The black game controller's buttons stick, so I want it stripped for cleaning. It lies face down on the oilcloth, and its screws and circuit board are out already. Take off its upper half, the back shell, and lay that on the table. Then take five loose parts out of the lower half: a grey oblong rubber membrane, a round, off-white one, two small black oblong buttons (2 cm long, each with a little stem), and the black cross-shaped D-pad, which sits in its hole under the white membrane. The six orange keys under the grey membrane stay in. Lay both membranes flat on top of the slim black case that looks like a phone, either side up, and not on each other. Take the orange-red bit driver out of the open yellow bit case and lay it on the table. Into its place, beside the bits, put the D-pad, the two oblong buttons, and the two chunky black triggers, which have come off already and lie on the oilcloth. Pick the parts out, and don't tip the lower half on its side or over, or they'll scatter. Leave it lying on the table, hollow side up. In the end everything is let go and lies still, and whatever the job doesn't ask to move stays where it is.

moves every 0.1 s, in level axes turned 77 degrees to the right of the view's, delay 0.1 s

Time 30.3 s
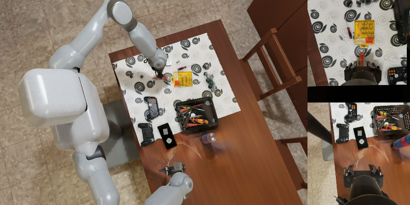C563 R589668317479598501504500600070e626525258 L446685333501599512599501485035e407541288

L560498477497498500500
L569504471496498500500e513526515
L568505469495498500500e507537514
L572505470495497498500
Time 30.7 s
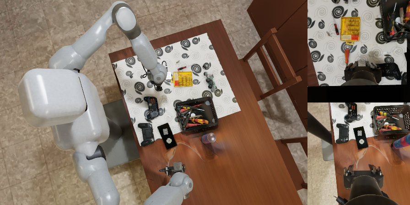C563 R589668317479598501504500600070e626525258 L467683324499600508599502489031e414545292

L571504471496497498500
L564503473497497499500e504569508
L561503475496497498500e510567506
L546502483497498498500
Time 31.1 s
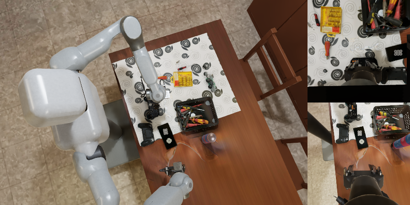C563 R589668317479598501504500600070e626525258 L495685312498600502600502494031e418566297

L531501489
L513500497e503519499
L506499499e497517497
L502500499
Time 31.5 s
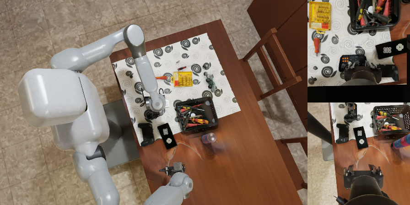C563 R589668317479598501504500600070e626525258 L503686309499600501600501494031e422576298

hold
hold
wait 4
L499507500499499500500
L499514500
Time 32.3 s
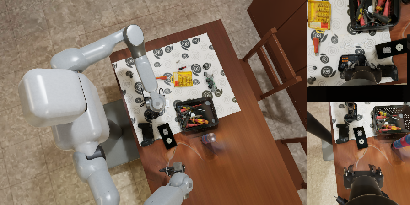C563 R589668317479598501504500600070e626525258 L503686309500600501600500495031e421579297

L499517500e495531492
L499517499e493536490
L502510497
L502502500
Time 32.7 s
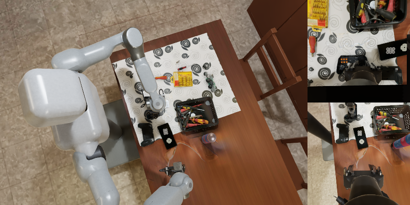C563 R589668317479598501504500600070e626525258 L502692309499600500600501495031e419587295

hold
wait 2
L500501500
L500502500
L500503500
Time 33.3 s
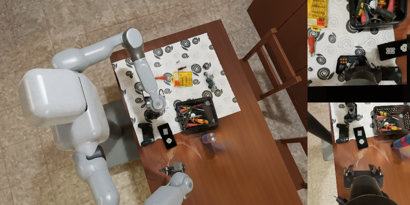C563 R589668317479598501504500600070e626525258 L503692309500600500600500496031e419589295

L500503499e497515494
L500504498e496517493
L501504497
L501503500
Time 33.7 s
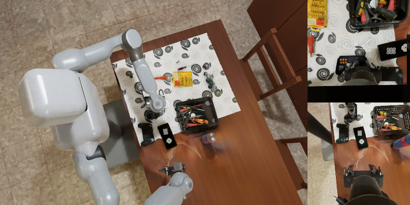C563 R589668317479598501504500600070e626525258 L503693309500600500600500495031e419592293

L500503500
L500500500
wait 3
L500502500500500500492
L500503500500500500492
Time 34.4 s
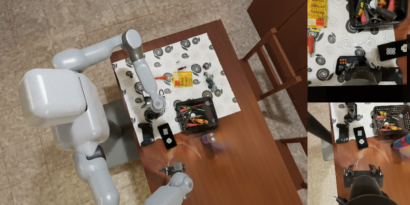C563 R589668317479598501504500600070e626525258 L503693309500600500600500495030e419592293

L500503500500500500494
L500502499
L500502499
L500502499
L500502499500500500506
L500502499
L500502499
L500502499
L500498499
L500495499
L500487499
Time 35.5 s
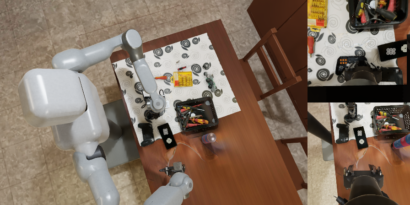C563 R589668317479598501504500600070e626525258 L503693309500600500600500495027e418592293

L500480500
L498470505e491493499
L494465508e488490498
L480476524501502499500
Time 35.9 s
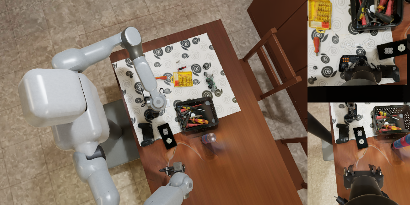C563 R589668317479598501504500600070e626525258 L501683310499600500600501496027e415589293

L467489538502503499500
L456498548503502500500
L454499550503502500500
L453500551503502500500
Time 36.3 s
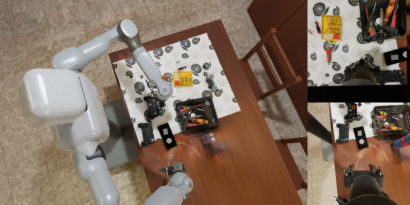C563 R589668317479598501504500600070e626525258 L488681324500600502600500490027e409584291

L452500551503502500500
L453500551502502499500e504436511
L451500551502502500500e532397523
L438497558504502503500e557395524
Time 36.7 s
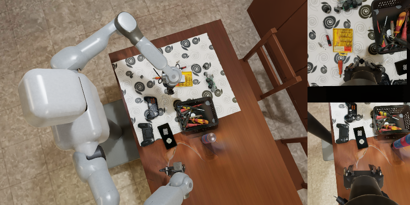C563 R589668317479598501504500600070e626525258 L474682342505600504599496486027e408572291

L429496563505502504500e571422518
L433496558505502505500e568455514
L443496551504502505500e559483511
L461504535503501503500
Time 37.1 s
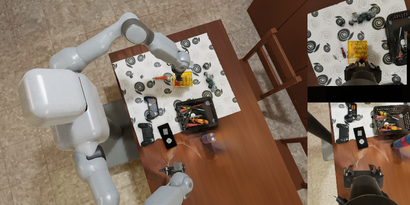C563 R589668317479598501504500600070e626525258 L455682361504600507598497482025e429546298

L475513521502500502500
L489521507500500501514
L496522502
L501518500500500500496
